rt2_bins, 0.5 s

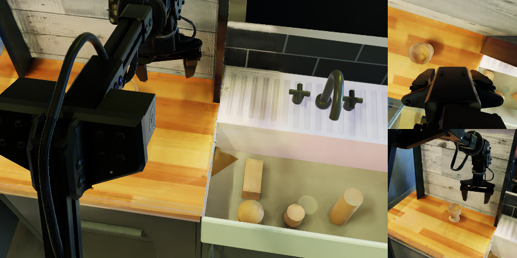R 402 17 216, 7 2 -100, 31 -95 1, 55. Camera 3 -103 764, 49 10 -87, 20 -98 0

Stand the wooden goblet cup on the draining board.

0 132 164 118 128 130 138 0
